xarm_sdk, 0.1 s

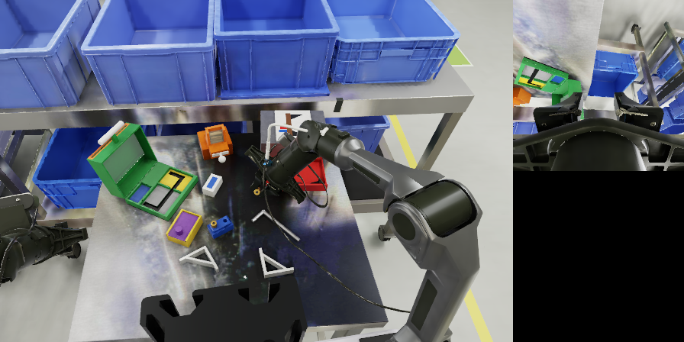R 372 -85 107, 19 47 -86, 58 66 48, 13. L 268 332 162, 64 8 -76, -12 99 1, 43. Camera -116 -6 739, 65 -9 -76, -14 -99 0
right.set_servo_cartesian([371.6, -84.9, 106.9, 150.8, -8.3, 143.3])
right.set_gripper_position(132)
left.set_servo_cartesian([267.6, 332.3, 161.8, 179.3, 40.4, -173.7])
left.set_gripper_position(433)

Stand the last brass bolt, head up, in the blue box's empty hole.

right.set_servo_cartesian([351.6, -39.8, 111.4, 149.3, -31.1, 132.1])
right.set_gripper_position(0)
left.set_gripper_position(442)
